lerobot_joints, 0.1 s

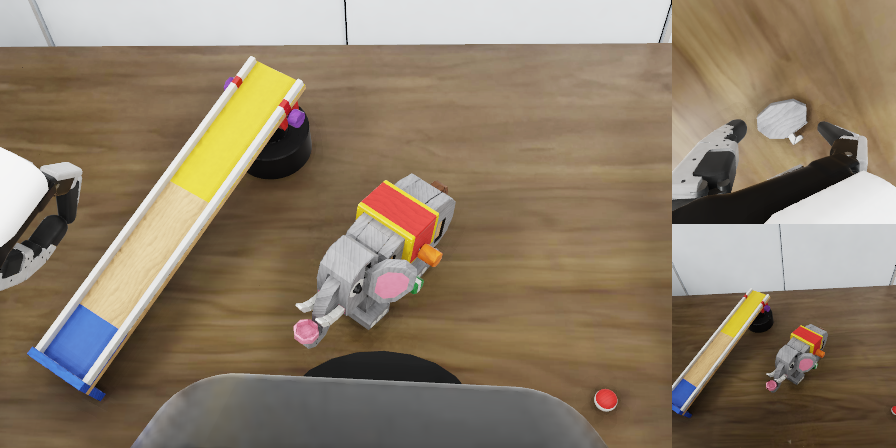R joints -28 -27 -5 9 -87 17 60, 490 -458 38, 1 0 -100, 86 -51 1, 72, tips -5 93 187, -5 184 182, -14 122 115, -33 124 111, -52 127 109. L joints -2 44 16 -46 32 6 -51, 374 254 258, 41 -24 -88, 75 -45 48, 0, tips 8 140 168, 7 155 171, 17 123 114, 36 124 110, 55 127 108. Camera -5 -6 864, 52 5 -85, 0 -100 -6
{"right_j1.pos": -28.2, "right_j2.pos": -27.3, "right_j3.pos": -4.7, "right_j4.pos": 8.8, "right_j5.pos": -87.0, "right_j6.pos": 17.0, "right_j7.pos": 60.4, "right_grip.pos": 69, "right_thumb_x.pos": -5.4, "right_thumb_y.pos": 92.7, "right_thumb_z.pos": 187.3, "right_index_x.pos": -4.5, "right_index_y.pos": 183.6, "right_index_z.pos": 181.5, "right_middle_x.pos": -14.1, "right_middle_y.pos": 122.2, "right_middle_z.pos": 114.7, "right_ring_x.pos": -33.3, "right_ring_y.pos": 124.1, "right_ring_z.pos": 111.3, "right_little_x.pos": -52.2, "right_little_y.pos": 127.4, "right_little_z.pos": 108.8, "left_j1.pos": -2.4, "left_j2.pos": 44.0, "left_j3.pos": 15.8, "left_j4.pos": -46.2, "left_j5.pos": 32.1, "left_j6.pos": 6.4, "left_j7.pos": -51.3, "left_grip.pos": 0, "left_thumb_x.pos": 8.3, "left_thumb_y.pos": 140.5, "left_thumb_z.pos": 167.7, "left_index_x.pos": 6.8, "left_index_y.pos": 154.5, "left_index_z.pos": 171.5, "left_middle_x.pos": 17.2, "left_middle_y.pos": 123.4, "left_middle_z.pos": 114.3, "left_ring_x.pos": 35.6, "left_ring_y.pos": 123.9, "left_ring_z.pos": 110.3, "left_little_x.pos": 54.9, "left_little_y.pos": 127.1, "left_little_z.pos": 107.5}

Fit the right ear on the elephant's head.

{"right_j1.pos": -27.8, "right_j2.pos": -27.0, "right_j3.pos": -4.8, "right_j4.pos": 9.3, "right_j5.pos": -86.9, "right_j6.pos": 16.8, "right_j7.pos": 59.8, "right_grip.pos": 76, "right_thumb_x.pos": -5.4, "right_thumb_y.pos": 93.0, "right_thumb_z.pos": 187.3, "right_index_x.pos": -4.5, "right_index_y.pos": 183.5, "right_index_z.pos": 181.5, "right_middle_x.pos": -14.1, "right_middle_y.pos": 122.2, "right_middle_z.pos": 114.7, "right_ring_x.pos": -33.3, "right_ring_y.pos": 124.1, "right_ring_z.pos": 111.3, "right_little_x.pos": -52.2, "right_little_y.pos": 127.4, "right_little_z.pos": 108.8, "left_j1.pos": -2.4, "left_j2.pos": 44.0, "left_j3.pos": 15.8, "left_j4.pos": -46.2, "left_j5.pos": 32.1, "left_j6.pos": 6.4, "left_j7.pos": -51.3, "left_grip.pos": 0, "left_thumb_x.pos": 8.3, "left_thumb_y.pos": 139.7, "left_thumb_z.pos": 168.3, "left_index_x.pos": 6.8, "left_index_y.pos": 154.5, "left_index_z.pos": 171.4, "left_middle_x.pos": 17.1, "left_middle_y.pos": 123.4, "left_middle_z.pos": 114.3, "left_ring_x.pos": 35.6, "left_ring_y.pos": 123.9, "left_ring_z.pos": 110.3, "left_little_x.pos": 54.9, "left_little_y.pos": 127.1, "left_little_z.pos": 107.5}
